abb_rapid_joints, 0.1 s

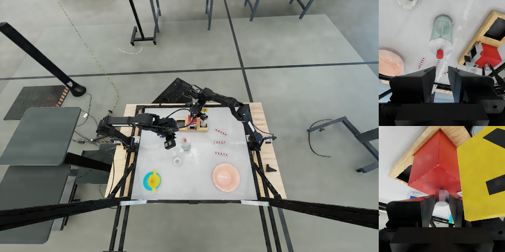R joints -34 133 120 -68 -38 -78, 190 -1 119, -43 43 -79, -70 -71 -1, 20. L joints -1 86 87 -65 -3 -16, 1 112 245, 5 -44 -90, 97 24 -7, 19. Camera -295 0 1026, 42 2 -91, 0 -100 -3
T_ROB_R: MoveAbsJ [-34.2,132.8,119.8,-68.3,-37.6,-77.7], vmax, fine, tool0;
T_ROB_R: g_MoveTo 20.2;
T_ROB_L: MoveAbsJ [-0.6,86.4,86.6,-65.2,-3.4,-15.7], vmax, fine, tool0;
T_ROB_L: g_MoveTo 18.6;

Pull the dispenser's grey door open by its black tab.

T_ROB_R: MoveAbsJ [-34.2,133.1,124.5,-72.9,-37.6,-77.8], vmax, fine, tool0;
T_ROB_R: g_MoveTo 0.0;
T_ROB_L: g_MoveTo 18.9;
